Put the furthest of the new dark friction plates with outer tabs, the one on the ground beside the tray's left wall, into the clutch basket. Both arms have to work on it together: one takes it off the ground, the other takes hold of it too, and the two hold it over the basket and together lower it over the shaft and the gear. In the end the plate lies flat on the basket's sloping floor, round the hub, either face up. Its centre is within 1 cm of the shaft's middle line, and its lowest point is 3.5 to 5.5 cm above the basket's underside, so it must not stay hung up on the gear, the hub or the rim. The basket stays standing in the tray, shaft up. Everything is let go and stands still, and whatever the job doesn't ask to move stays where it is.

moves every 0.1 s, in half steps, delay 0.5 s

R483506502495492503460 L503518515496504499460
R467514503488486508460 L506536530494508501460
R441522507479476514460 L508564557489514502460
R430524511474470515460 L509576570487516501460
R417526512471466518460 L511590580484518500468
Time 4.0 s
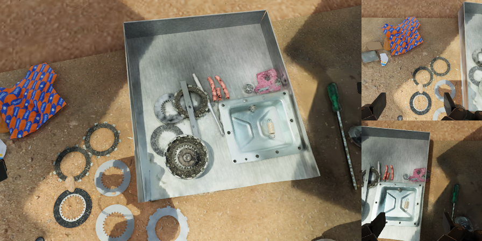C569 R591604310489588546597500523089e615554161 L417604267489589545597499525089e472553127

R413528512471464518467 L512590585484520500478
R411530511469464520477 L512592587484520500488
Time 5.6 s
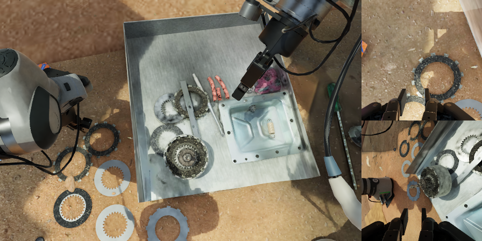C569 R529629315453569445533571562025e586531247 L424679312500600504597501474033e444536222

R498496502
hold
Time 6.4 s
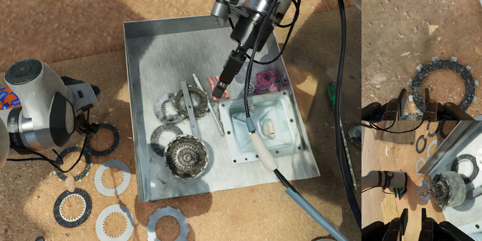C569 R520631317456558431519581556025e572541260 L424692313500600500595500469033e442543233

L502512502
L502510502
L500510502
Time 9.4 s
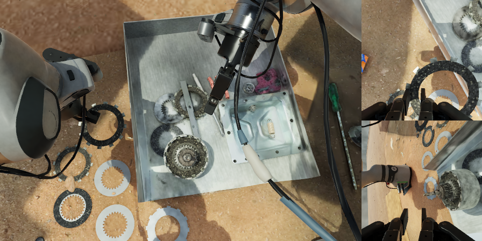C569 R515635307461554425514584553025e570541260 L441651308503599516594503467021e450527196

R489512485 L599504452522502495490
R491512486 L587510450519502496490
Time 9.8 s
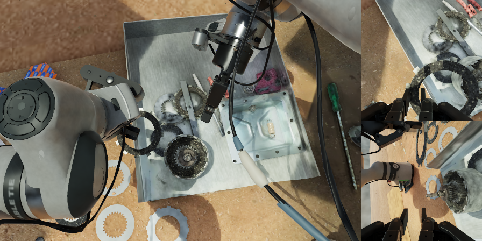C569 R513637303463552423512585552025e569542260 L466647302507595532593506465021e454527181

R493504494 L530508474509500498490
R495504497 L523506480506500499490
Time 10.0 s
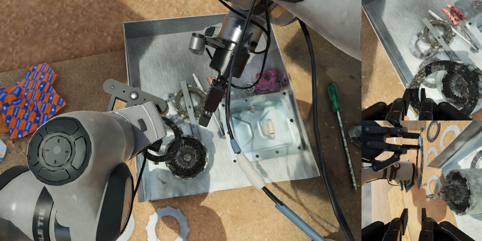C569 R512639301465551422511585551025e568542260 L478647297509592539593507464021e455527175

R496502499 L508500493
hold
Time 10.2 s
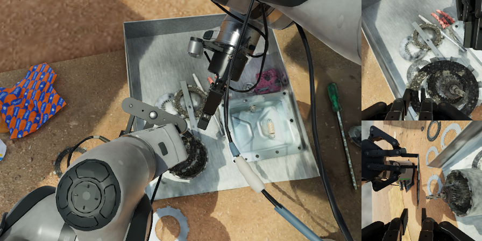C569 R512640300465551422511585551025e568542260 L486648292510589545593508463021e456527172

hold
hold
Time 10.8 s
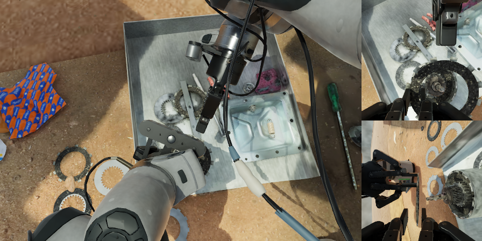C569 R511641299465551422511585551025e568542259 L493650287511586550593509464021e458528170

R494508489
R491514477
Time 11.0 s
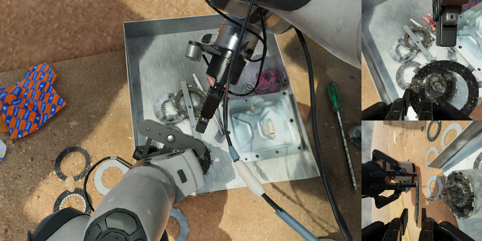C569 R511641299464551422511585551025e568542259 L493650287511586550593509464021e458528169

R486518470
R487516475
R492512482
R495510487
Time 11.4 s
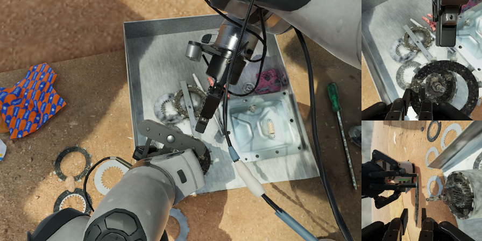C569 R510641298464551422511585551025e568542259 L493650287511586550593509464021e458528169

R495504493
R497502497
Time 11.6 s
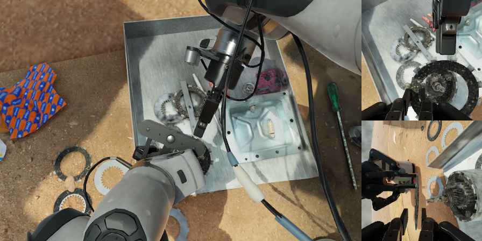C569 R509643296464551422511585551025e567541258 L493650287511586550593509464021e458528169

hold
hold
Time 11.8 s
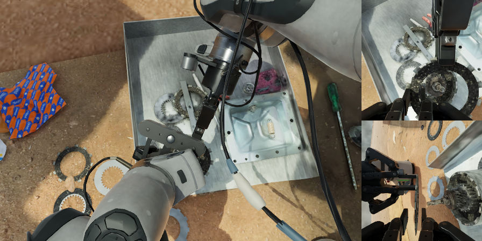C569 R508644293464551422511585551025e567541257 L493650287511586550593509464021e458528169

hold
hold
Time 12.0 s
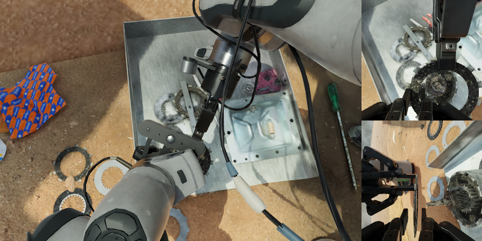C569 R508645292464551422511585551025e567541256 L493650287511586550593509464021e458528169

R498500500498500502476
R500500500498500502476
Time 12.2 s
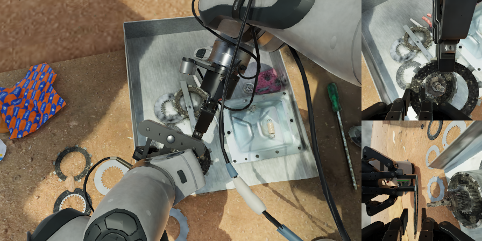C569 R508645292464551422511585551025e567541256 L493650287511586550593509464021e458528169

R502500500498500500479
R500498502500500500488
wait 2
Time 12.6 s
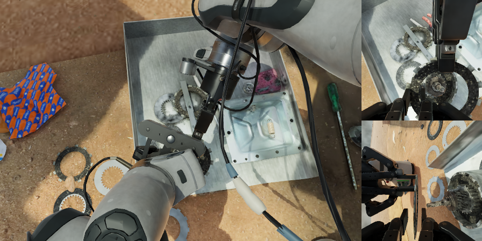C569 R507645292464551422511585551024e567541256 L493650287511586550593509464021e458528169

hold
hold
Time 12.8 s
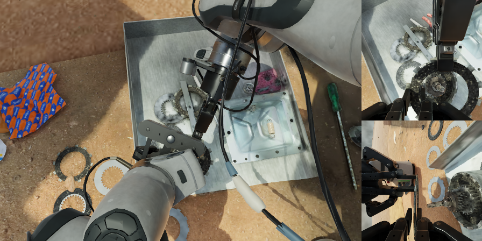C569 R507645292464550422511586550008e567541257 L493650287511586550593509464021e458528169

hold
hold
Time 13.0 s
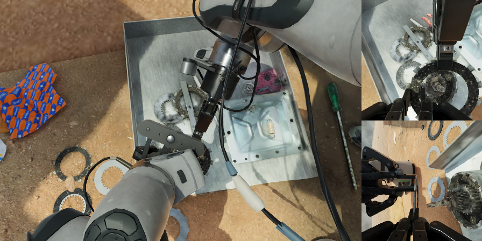C569 R507645292464551422511586550004e567541257 L493650287511586550593509464021e458528169

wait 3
R502506502500500498497 L502508502502502498490
R501510504502502498497 L501514504
R501520506505504497497 L500524508504504499490
R500526508507504497497 L500528510504504499490
R498530510507506497497 L499534512505506497490
R498534510507506497497 L499538514505506497490
R498538510505506497497 L499542514505506497490
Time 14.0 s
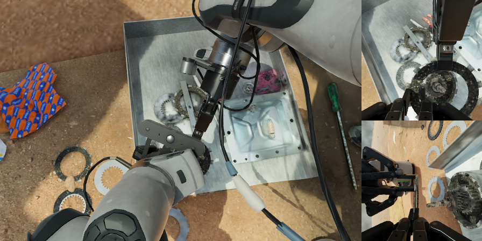C569 R508646292464551422511585551004e567541257 L493650288512585551593509463021e458528171

R498538510504504499497 L499540514505504497490
R497536512504504499497 L497538514
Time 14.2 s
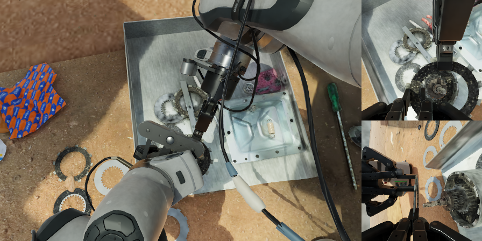C569 R508648293464553423513584552004e567541257 L493652289513584552592509463021e458527175

R498534510 L499536514502502498490
R498532510 L497534512
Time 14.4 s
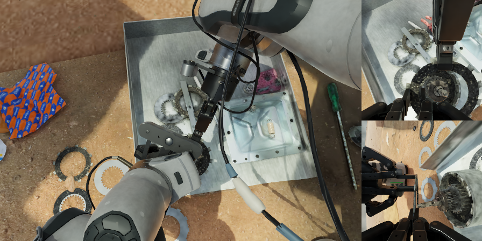C569 R508651294463555425515583554004e567541257 L493655290515583553592509461021e458527183

R498532510 L497534512
R498526508 L496528509
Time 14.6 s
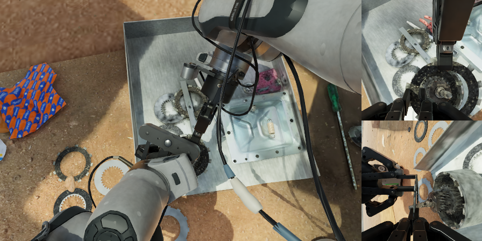C569 R508655295462557427517582555004e566542257 L493660291517582555591508459021e458527191

R498520508 L498522510
R497514505 L497516505
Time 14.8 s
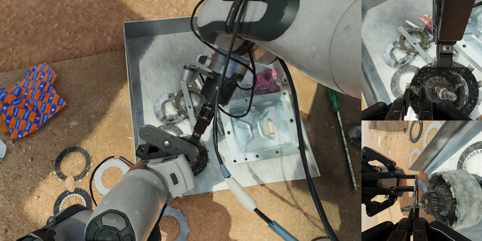C569 R507658296462558428518581556004e565543258 L493663293518581555591508459021e459528199

R497512503 L497512503
R498506502 L497508503
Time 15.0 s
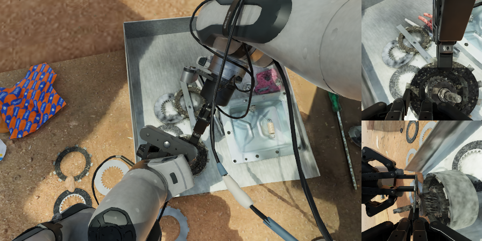C569 R507662297462558428518581556004e563545260 L493667294518581556591508458021e460530205

L500502502
L500500502
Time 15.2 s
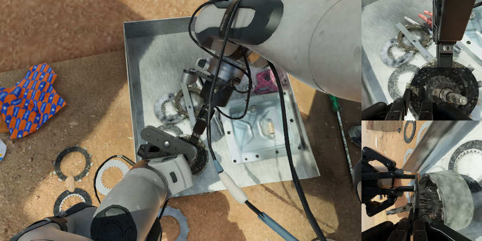C569 R507664298462558428518581556004e562546261 L493669294519581555591508458021e461531210

hold
hold
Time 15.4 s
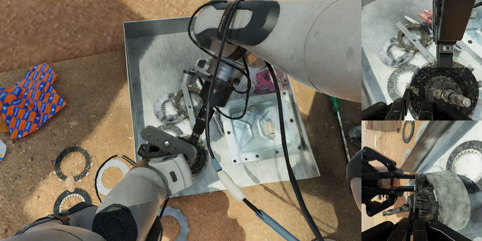C569 R507666298462558428518581556004e561547262 L493671295518581556591508458021e461532212

L498500500500500500514
L498498500500500500505
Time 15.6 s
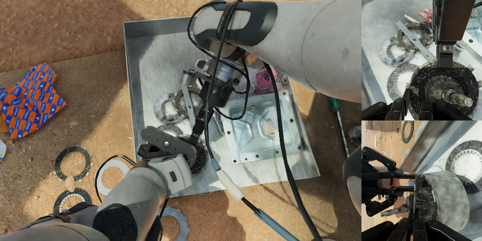C569 R507666298462558428518581556004e561547262 L493671295518581556591508458021e461532213

R502504498501498504497 L495492497500500500505
R506508499501496506497 L493484496
R507512497500496508497 L488470491496500501500
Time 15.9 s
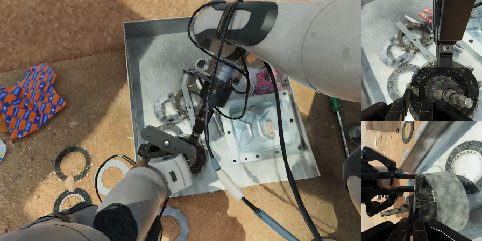C569 R507666298461558428518581556004e561547262 L493671295518581556591508458021e461532213

R507512497500496508497 L484460488491500504500
R504514501499498506497 L476448487484498509500
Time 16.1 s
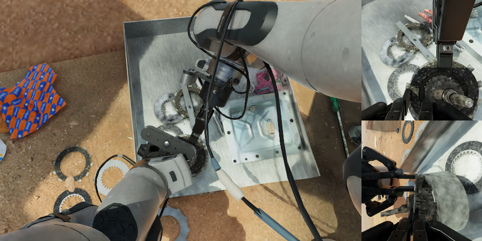C569 R507666298461558428518581556004e561547262 L493671295518581556591508458024e461532213

R503516503495498505497 L471446483479496510500
R503516505493498505497 L470452489477496509500
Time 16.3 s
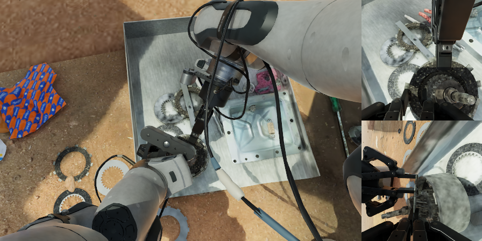C569 R507666298461558428516581556004e561548262 L492671295518581555590508458025e461532211

R503516505493496503497 L468458497480498508500
R503508503 L475474501486498507500
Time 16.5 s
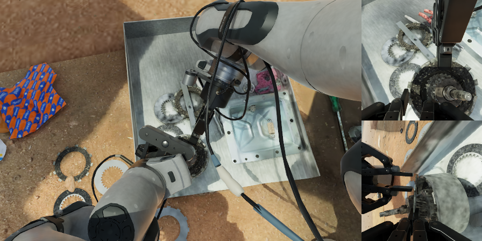C569 R507667298460556428512581557004e561548263 L491668294518582554590508458025e459530205

R502506500498498502497 L481482502493500505500
R504504499 L490494500
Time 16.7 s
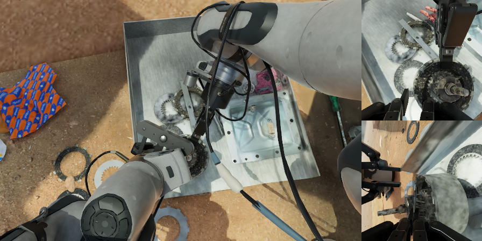C569 R507668298459555427510582556004e561549265 L489663292515586548590508458025e457527193

R504504501 L493498503
R504504501 L497498503
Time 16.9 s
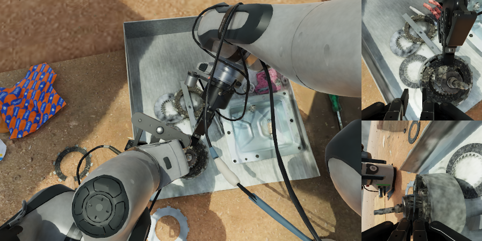C569 R508670299458552425508584554004e560552267 L486658291511590542590508458025e454526183

hold
R502504498 L497498503
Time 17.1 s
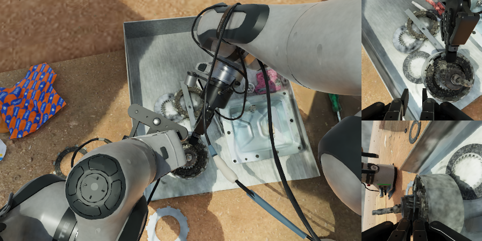C569 R507670299458551425507584553004e560553268 L484655291509592537590508458025e452526180

R502504498 L497498503
R502504498
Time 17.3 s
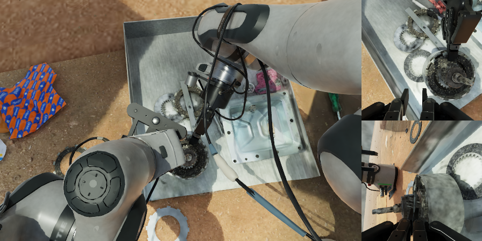C569 R508670299458550424506585553004e560553268 L483655291509593537590508458025e452527179

R504502499
hold
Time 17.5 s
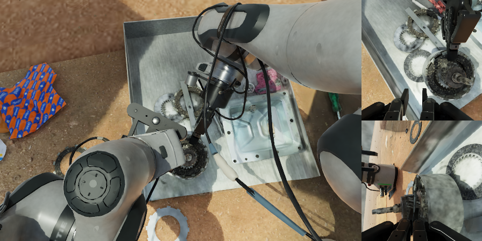C569 R507670299458550424506585553004e560553268 L483655291509593537590508457025e452527179

hold
R503498503500500498514 L496494499498498500540
R505498505500500498508 L494490501498498502540
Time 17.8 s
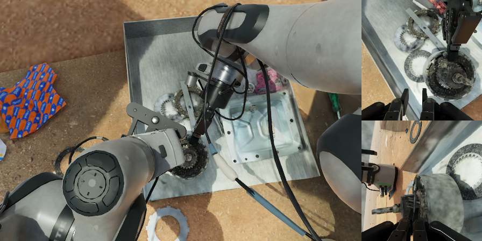C569 R507670299458550424506585553004e560553268 L483655291509593537590508458025e452527179

R511488517502500500506 L488480499495500503540
R516482528 L486476499493500503540
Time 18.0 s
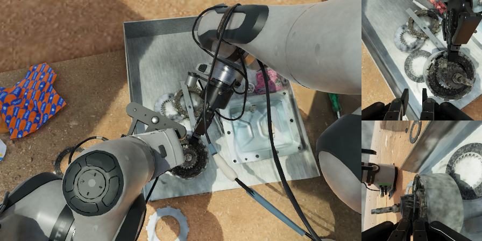C569 R508671299458550424506585553004e560554269 L483655291509593537590508458025e452527179

R526468541 L482476498493500503540
R529458545 L486476499493500503531
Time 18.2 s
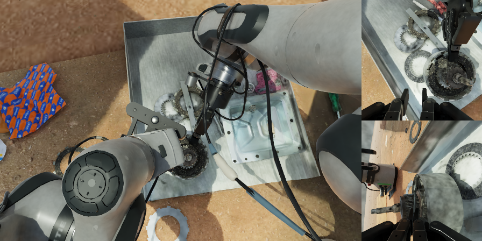C569 R508671299458550424507585553005e560554269 L483655291509593537590508458027e452527179

R529450545 L490482498495498503522
R528446541 L490482500495498503512
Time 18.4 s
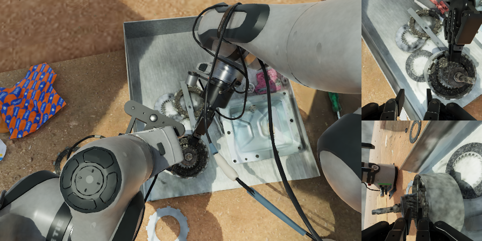C569 R508670300458551424507585553013e560553269 L482653291508593536590508458043e451527178

R523458528 L492490498
R516470518 L495494497
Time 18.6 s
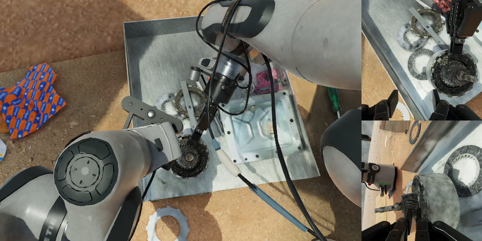C569 R510668303458551425507584554011e561553269 L480651291507594534590508458062e451527175

R507488506 L497498497
L497498497
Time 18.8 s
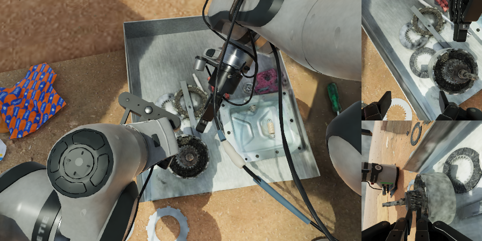C569 R513663308458551425506584553011e563553271 L479649291506595532590508458081e450527174

hold
hold
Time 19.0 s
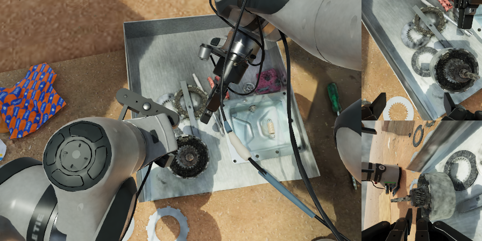C569 R515658312458551425506584553011e565552271 L478647291505595531591509458089e450527173

hold
hold
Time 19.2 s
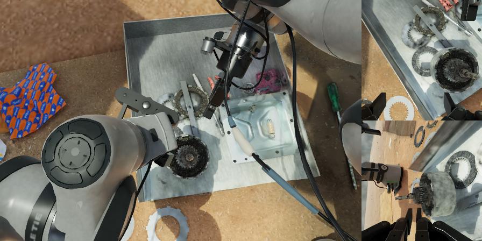C569 R517655313458551425506584553011e566552272 L478647291505595531591509458089e450527172

hold
hold
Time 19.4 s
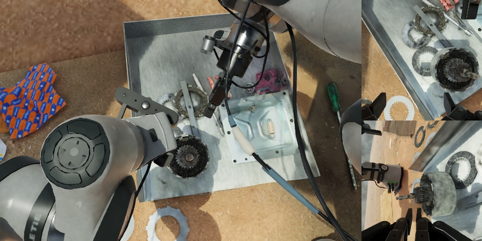C569 R517655314458551425506584553011e566552272 L478647291505595531591509458089e450527172

hold
hold
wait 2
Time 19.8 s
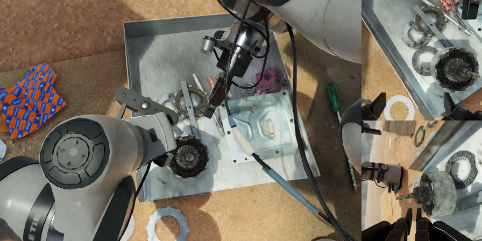C569 R517655314458551425507584553011e566552272 L478647291505595531591509458089e450527172

hold
hold
